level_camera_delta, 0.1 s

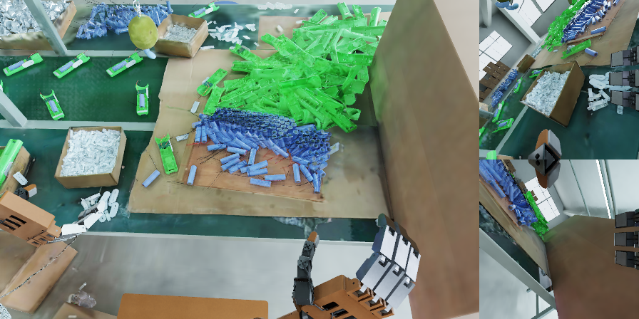R 212 726 251, 2 34 94, -100 0 2, 114, tips -129 -30 147, -226 -162 111, -204 -195 108, -176 -221 96. L -570 771 416, -10 19 98, 98 17 7, 114, tips -133 41 141, -208 171 111, -183 201 110, -151 223 98. Camera 884, -2 83 56, 100 3 0

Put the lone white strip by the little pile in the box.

R502501499t500500500m500500500r501500501 L500502500501500500499t500500500i500500500r500500500
